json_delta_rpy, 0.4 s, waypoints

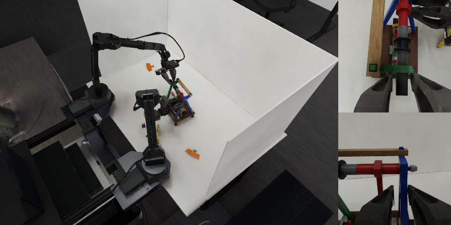R 335 -86 183, 99 -12 0, -12 -99 -1, 18. L 374 54 218, -6 -57 -82, -99 11 0, 24. Camera -222 -696 1231, 36 46 -81, 79 -61 0

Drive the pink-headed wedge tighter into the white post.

{"right": {"position": {"x": -39.9, "y": 2.6, "z": -0.4}, "rotation": {"roll": -0.1, "pitch": 0.3, "yaw": -0.2}, "grip": 0.26}, "left": {"position": {"x": 3.0, "y": 24.7, "z": 30.9}, "rotation": {"roll": 0.0, "pitch": 0.1, "yaw": -0.1}, "grip": 0.30}}
